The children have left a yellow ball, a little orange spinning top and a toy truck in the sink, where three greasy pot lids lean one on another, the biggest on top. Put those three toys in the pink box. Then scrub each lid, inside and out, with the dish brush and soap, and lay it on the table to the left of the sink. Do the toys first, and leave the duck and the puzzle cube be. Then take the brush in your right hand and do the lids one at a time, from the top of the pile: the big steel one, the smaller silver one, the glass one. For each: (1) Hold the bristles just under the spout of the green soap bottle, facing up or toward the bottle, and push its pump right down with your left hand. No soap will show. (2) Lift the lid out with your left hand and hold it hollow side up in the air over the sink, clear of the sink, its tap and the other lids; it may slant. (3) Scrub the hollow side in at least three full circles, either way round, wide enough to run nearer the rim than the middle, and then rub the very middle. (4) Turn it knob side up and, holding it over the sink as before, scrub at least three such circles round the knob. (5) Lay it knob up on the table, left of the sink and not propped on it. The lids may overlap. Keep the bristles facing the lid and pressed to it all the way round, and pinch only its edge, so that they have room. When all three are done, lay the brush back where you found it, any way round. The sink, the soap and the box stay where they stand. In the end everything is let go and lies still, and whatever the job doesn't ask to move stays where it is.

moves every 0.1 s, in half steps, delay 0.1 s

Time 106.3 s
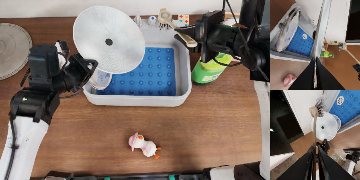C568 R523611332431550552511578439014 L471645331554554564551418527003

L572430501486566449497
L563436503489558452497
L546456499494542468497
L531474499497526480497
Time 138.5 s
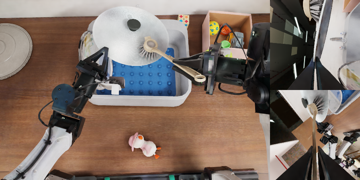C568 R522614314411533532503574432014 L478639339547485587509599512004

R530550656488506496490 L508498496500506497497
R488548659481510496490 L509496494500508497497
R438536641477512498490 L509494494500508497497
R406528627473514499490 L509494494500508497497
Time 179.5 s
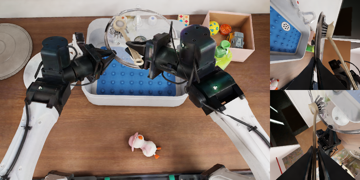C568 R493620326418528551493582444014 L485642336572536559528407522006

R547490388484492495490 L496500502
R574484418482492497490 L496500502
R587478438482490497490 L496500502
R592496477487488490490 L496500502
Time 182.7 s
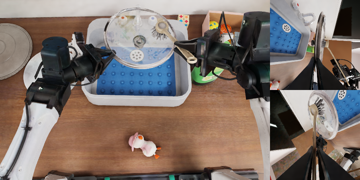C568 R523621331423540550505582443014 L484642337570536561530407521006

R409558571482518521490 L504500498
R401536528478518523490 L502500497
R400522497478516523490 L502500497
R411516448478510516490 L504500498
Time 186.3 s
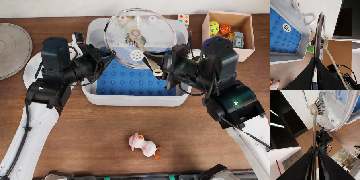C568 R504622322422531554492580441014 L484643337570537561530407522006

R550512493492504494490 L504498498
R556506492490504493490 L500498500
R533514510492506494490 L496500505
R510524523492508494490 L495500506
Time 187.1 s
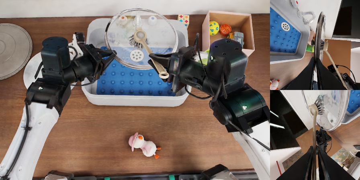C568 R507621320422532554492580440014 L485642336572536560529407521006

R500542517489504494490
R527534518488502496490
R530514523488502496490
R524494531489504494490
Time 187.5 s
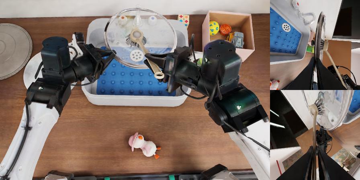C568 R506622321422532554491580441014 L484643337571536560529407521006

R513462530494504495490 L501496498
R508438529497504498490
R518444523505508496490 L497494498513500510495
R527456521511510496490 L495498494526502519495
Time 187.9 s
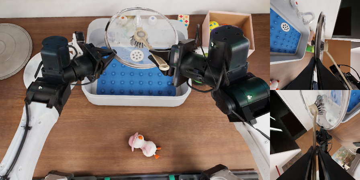C568 R507618322423538551493575434014 L485642337572536560529407521006

R553454520515518494490 L488506496550504540495
R572440521520524490490 L481512498571506556495
R598414524527530488490 L481530496587508574495
R615402527529534485490 L482550497594508584495
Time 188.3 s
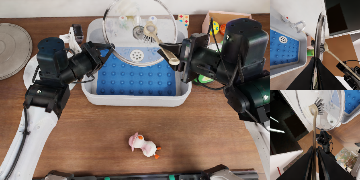C568 R515610322427538557490576436014 L484635338569525568544411489006

R611406526526532485490 L480556500596506588495
R596422525524528485490 L477554500598504586495
R571452526515520486490 L475558504595502587495
R552470524510516490490 L472564507592498587495
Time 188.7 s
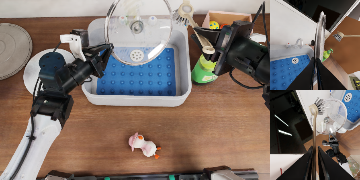C568 R531596323439535571484582445014 L483635339567509574568453444006

R530484520509510492490 L472566507591494589495
R518494519506506495490 L473572509589490588495
R512496517505504494490 L480578510586486588495
R512498517505504494490 L484580508584482588495
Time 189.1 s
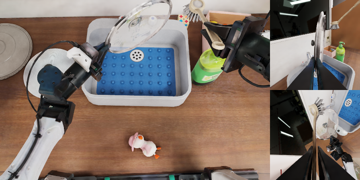C568 R535594323442535573483583447014 L481633339567491574574512434006

R514498518505504494490 L486574505586478588495
R513496520506504495490 L488564503590474586495
R500498523506494495490 L488560503592468584495
R488500526506482495490 L489560504590464583495
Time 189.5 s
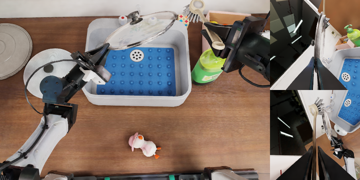C568 R535594323442536573483582446014 L482633338570474567556577471006

R470502533506466495490 L491560506577462573495
R459504534509452494490 L492556507567464563495
R455504536509448494490 L487556510538470539495
R455504536509448494490 L486556515512478517495
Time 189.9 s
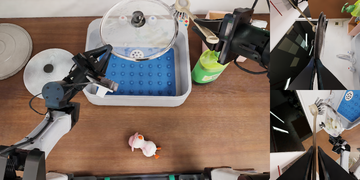C568 R529596327430538561493581442014 L483633336573466559527594521006

R469504531506466495490 L486550515493484502495
R480508530504482495490 L489544512484486495495
R493502520505494496490 L488544513482486494495
R498498513505496496490 L484544515482484494495
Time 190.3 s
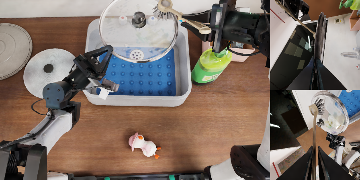C568 R524598331422540547503578438014 L483633336574464557522593530006

R500500513505498496490 L484544515482486494495
R501500516508498496490 L484544515482486494495
R502502517508500496490 L484544515482486494495
R502502517508500496490 L484544515482486494495
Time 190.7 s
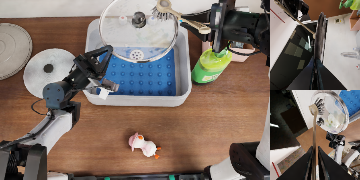C568 R524598331421540547503578438014 L483633336574464557522593530006

R501502516505500496490 L485536514484486495495
R500504513 L488524513489488494495
R501502508 L492514511494490495495
L495506506497494498495
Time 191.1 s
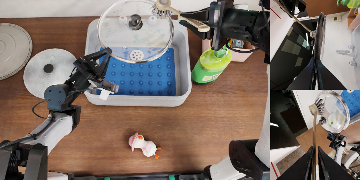C568 R524598333421540547505579439013 L481637337570467563522594525006

L499504504
hold
L503504500
L504504498
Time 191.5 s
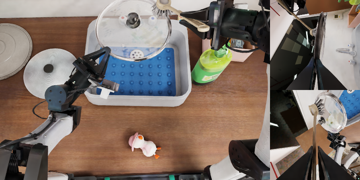C568 R524598333421540547505579440013 L481638338568466565522594525006

L504502498
hold
hold
hold
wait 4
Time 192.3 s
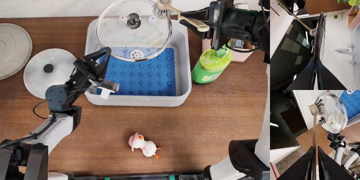C568 R524598333422541547505580440013 L481638338568467565522594525006

hold
hold
hold
R492530521504494488490
R483562542506488475490
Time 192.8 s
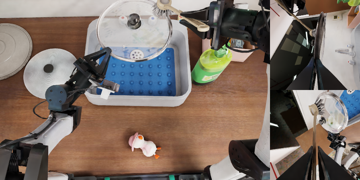C568 R524598333422541547505580440013 L481638338569467565522594525006

R467598563482490497490
R461628575455494523490
R434628581441502535490
R405606566434506538490
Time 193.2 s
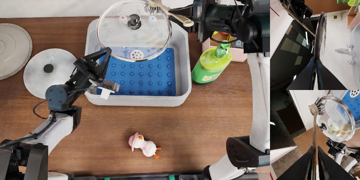C568 R519608343421541545509581442013 L481638338569467565522594524006

R383542512456508525490 L498488499
R379516474474510508490 L498484496
R401514425478510499490 L497484498
R424512392485508496490 L497484498
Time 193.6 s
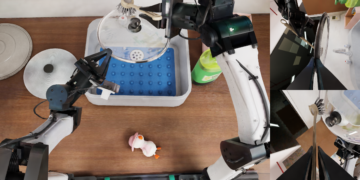C568 R499612347415534541499576434013 L481640338569469565521595522006

R469516371488504496490 L496484499
R499522366488502496490 L496488502
R545530381485500496490 L496492502
R574532395485498496490 L496492502
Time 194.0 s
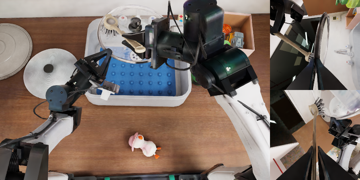C568 R491609326414533538501576436013 L482639337570468564522595523006

R599534419488494499490 L498492503
R611536439492488501490 L498494503
R617540491497484500490 L498494503
R617542528503482500490 L499494502
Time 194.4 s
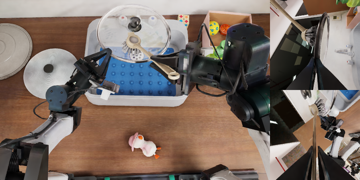C568 R510608310414533539500575434013 L481639337569468565522595524006

R604548578501488498490 L499494502
R593554613500496497490 L500492500
R552560640488504496490 L500490500
R517562653478510496490 L502490497
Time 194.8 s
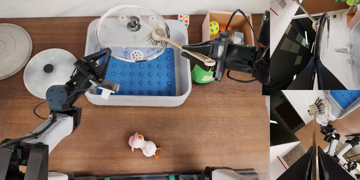C568 R527612323413533537501576435013 L481640338568468566521595524006

R468556649471514498490 L502490497
R435554642467518497490 L504490495
R400542605466520499490 L504490495
R379534577467518500490 L504490495
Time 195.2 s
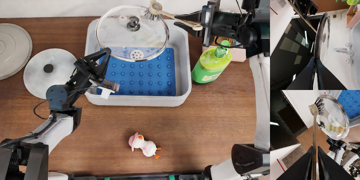C568 R522614346415534540500577436013 L481640338568469566522595523006

R374522515472516501490 L502492497
R377514470476514502490 L501492496
R399516424477510500490 L498496499
R424518392480506497490
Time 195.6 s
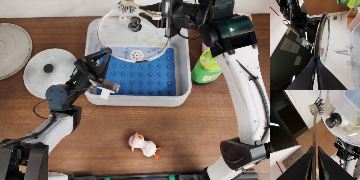C568 R499611347416534542499577436013 L482639337570468564523595523006

R468520370484504495490 L496498502
R495526364486500495490 L495500504
R543534380485500496490 L495500504
R575538394484498498490 L495502504
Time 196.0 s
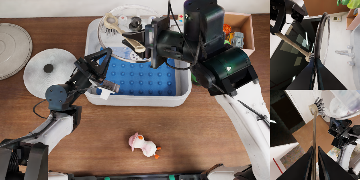C568 R492608323414533539501577436013 L482638337570467563523594524006

R600540420484494498490 L498506503
R612542442487488500490 L498506503
R615548494494486501490 L498506503
R614550531500482500490 L499508502
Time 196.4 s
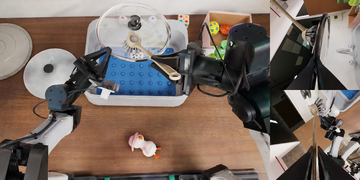C568 R510607310414533539500576435013 L481637338569466564522594526006

R602556577497488498490 L501508498
R594556611497496498490 L501506498
R553560643488504496490 L502504497
R518568659475512496490 L504504495
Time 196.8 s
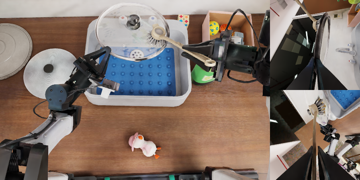C568 R527611322413532537501576436013 L481638338568467566521594525006

R468560649470516497490 L502502494
R435556642465520496490 L505502494
R402544606466520499490 L505502494
R381536578467520500490 L504502495
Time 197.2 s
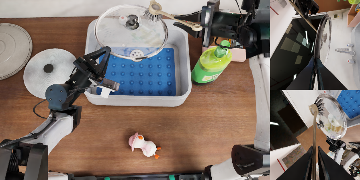C568 R521614346415534540500576435013 L481638338568467566522594524006

R375522516472516501490 L502504497
R379510471477514500490 L501504498
R401508425481510498490 L500504500
R425510393484506498490 L497504500
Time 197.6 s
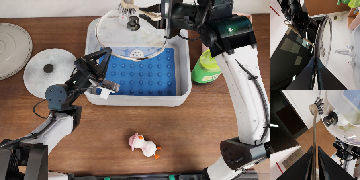C568 R499612347416535541499575434013 L482638337570467564523594524006

R469512369487502498490 L496504502
R497518362488500496490 L495504504
R543528377487500498490 L498504503
R572534389484496498490 L498504503
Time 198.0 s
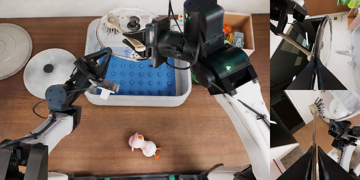C568 R492608324414534539500577436013 L482638337570467563523594524006

R598538416486492499490 L498506503
R611538439489486502490 L498506503
R616544492497484500490 L498506503
R615544530503482500490 L499506502
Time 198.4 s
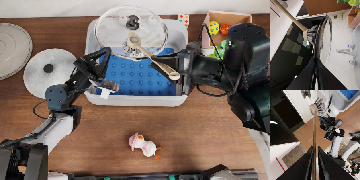C568 R510608311414534539499575434013 L481638338569467564522594526006

R602550574501488498490 L500506500
R591550609498494499490
R549552635491502498490
R513554648481506498490
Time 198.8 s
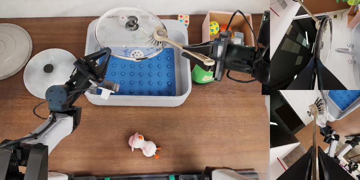C568 R528613323414535538500574433013 L481639338568467565521594525006

R464546643476510499490
R432540637472516501490
R397528600472516501490
R380518570473516502490
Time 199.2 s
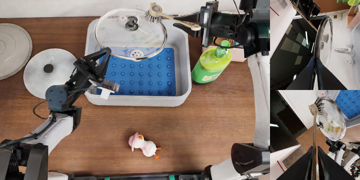C568 R521616347415536540500575433013 L481639338568467565522595524006

R376506512479514502490
R380500470482512501490
R404506425486510499490
R425510391490508497490
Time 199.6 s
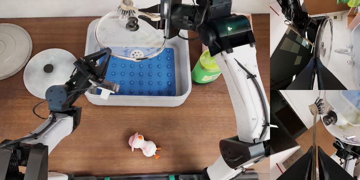C568 R501614349416536540499574433013 L481639337569468565523595523006

R468488393490502497490
R495466414490496497490
R509480462492498497490
R510492490
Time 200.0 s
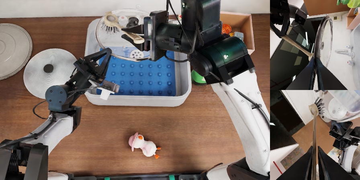C568 R491608330415536537502573432013 L481638337569467564523594524006

R506502499
R506504499
R506504499
R506504499
